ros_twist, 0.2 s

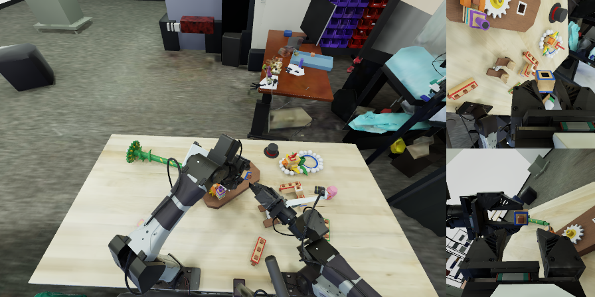R 268 -37 263, 74 67 6, 46 -45 -77, 59. L 308 5 276, 43 -48 -76, 66 -41 63, 31. Camera -58 76 865, 63 1 -78, 4 -100 2

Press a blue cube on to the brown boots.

right_twist: {linear: {x: -0.002, y: 0.000, z: 0.000}, angular: {x: 0.00, y: 0.00, z: 0.00}}
right_gripper: {position: 0.059}
left_twist: {linear: {x: -0.002, y: 0.000, z: 0.001}, angular: {x: 0.00, y: 0.01, z: -0.01}}
left_gripper: {position: 0.000}
